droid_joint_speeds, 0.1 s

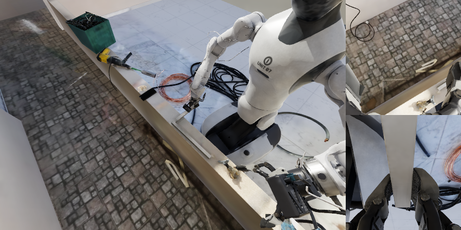R joints -85 -46 48 -84 -45 16 54, 210 -312 19, -1 -1 -100, 23 -97 0, 26. L joints 33 -33 -73 -101 21 6 -74, 556 335 645, 77 -24 -59, -29 -96 1, 120. Camera 742 273 1092, -26 -47 -84, -87 49 0

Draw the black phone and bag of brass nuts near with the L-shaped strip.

[-0.09, 0.18, 0.28, -0.30, 0.30, 0.36, 0.24, 1.00, 0.00, 0.00, 0.00, 0.00, 0.00, 0.00, 0.00, 0.00]
